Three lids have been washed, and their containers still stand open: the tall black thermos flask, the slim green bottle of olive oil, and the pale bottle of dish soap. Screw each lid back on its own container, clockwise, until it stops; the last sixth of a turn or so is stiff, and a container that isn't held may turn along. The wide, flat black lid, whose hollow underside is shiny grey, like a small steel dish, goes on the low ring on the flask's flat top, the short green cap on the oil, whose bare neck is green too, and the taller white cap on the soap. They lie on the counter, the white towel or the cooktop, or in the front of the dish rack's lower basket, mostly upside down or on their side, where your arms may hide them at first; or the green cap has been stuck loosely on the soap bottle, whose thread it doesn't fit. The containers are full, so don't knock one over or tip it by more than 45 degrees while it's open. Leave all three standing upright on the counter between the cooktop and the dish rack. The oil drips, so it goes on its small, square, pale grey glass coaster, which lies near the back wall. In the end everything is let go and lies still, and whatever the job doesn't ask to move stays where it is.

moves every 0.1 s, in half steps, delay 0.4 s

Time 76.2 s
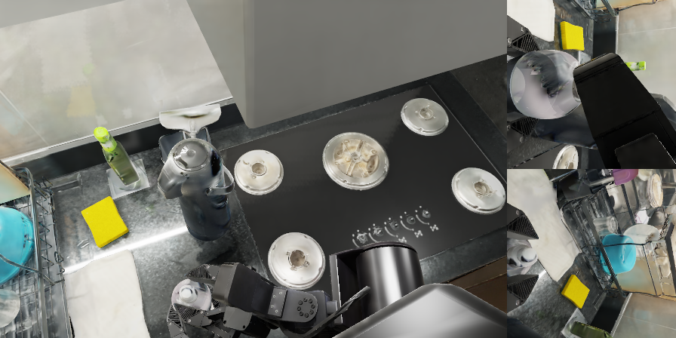C561 R471660279421557524529500596043e590654253 L471684283464533587593500538061e475633147

R501502509503484499460e522476558 L498500499501522503490
R500500511503496499460e509488527 L493500497499506504490
R500502504501500498466 L494500498e488498502
R501502498500500500472 L496500499
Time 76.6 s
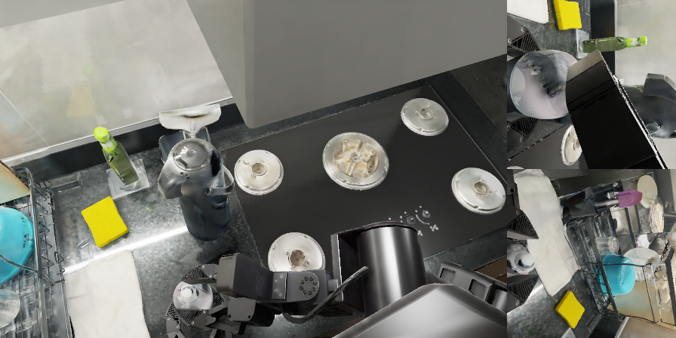C561 R470661277418557505507501600043e594651262 L473684284489534594599499512061e465631146

R503502499500500500472
R502502501500500500472
R502502501500514500490 L494500500500482500490
R501502503500526500490 L492500499500466500490
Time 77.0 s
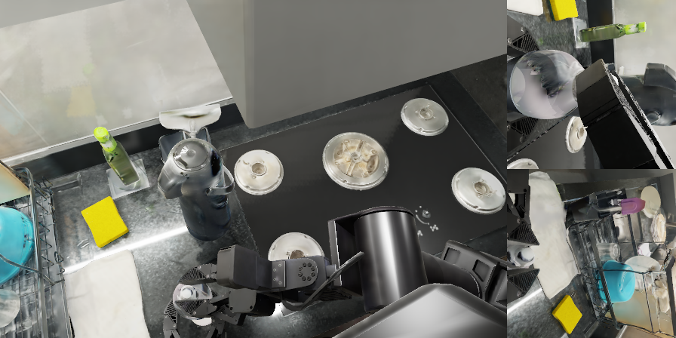C561 R470660279418557505506500600028e595649267 L473684283491534594600500509061e461630145

R501504503498532499490 L492500499501458498490
R501504503498534499490 L494500500501458498490
R501502503500520500490e489510463 L499500502501476498490
R502502501500506500490e503500497 L504500501501494498490e499508508
